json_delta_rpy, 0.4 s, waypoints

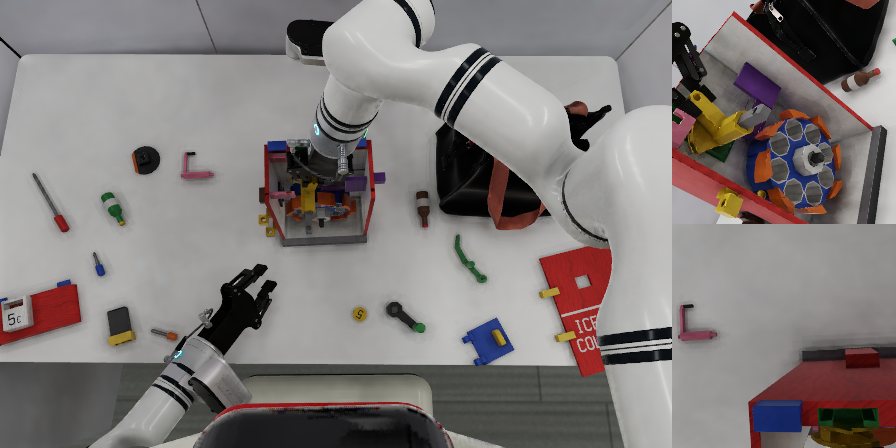R 387 22 208, -3 23 -97, 4 -97 -23, 14. L 260 106 93, 78 -49 -40, -58 -32 -75, 30. Camera 147 -11 866, 25 0 -97, -1 -100 0

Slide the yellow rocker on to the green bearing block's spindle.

{"right": {"position": {"x": 1.7, "y": 0.0, "z": -0.1}, "rotation": {"roll": 0.0, "pitch": -0.1, "yaw": -0.4}, "grip": 0.47}, "left": {"grip": 0.52}}
